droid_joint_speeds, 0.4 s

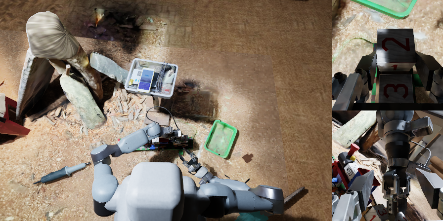R joints -60 24 -49 99 -23 29 53, 281 -125 289, 70 71 1, 54 -54 64, 57. L joints 26 -67 40 -80 -17 24 37, 403 -149 175, 2 -71 -70, -100 -4 1, 45. Camera 25 -30 1568, 40 1 -92, 3 -100 0

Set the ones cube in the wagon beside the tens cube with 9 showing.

[0.00, 0.00, 0.00, 0.00, 0.00, 0.00, 0.00, 0.43, -0.03, 0.01, 0.05, 0.01, -0.05, -0.01, -0.03, 1.00]
